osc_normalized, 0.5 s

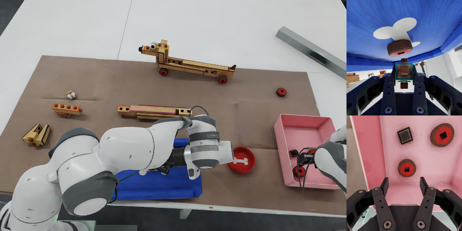R 322 -556 102, 0 1 -100, -1 -100 -1, 65. L 311 89 62, 0 87 -48, -95 15 26, 32. Camera 0 -1 975, 51 1 -86, 6 -100 2

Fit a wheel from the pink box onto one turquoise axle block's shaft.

[0.000, -0.015, -0.096, -0.005, 0.000, 0.001, -0.50, 0.002, 0.001, 0.000, 0.000, 0.000, 0.000, 1.00]
